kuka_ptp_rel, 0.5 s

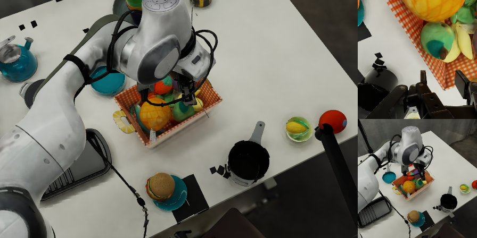R joints 36 78 -89 -110 69 100 51, 474 -346 176, -16 -13 -98, 84 -53 -7, 44. Camera 115 -58 1040, 34 -23 -91, -57 -82 0

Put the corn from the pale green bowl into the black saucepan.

PTP_REL {A1 -11.79, A2 3.83, A3 2.47, A4 -1.29, A5 3.08, A6 5.43, A7 0.46}
GRIP(44.0)
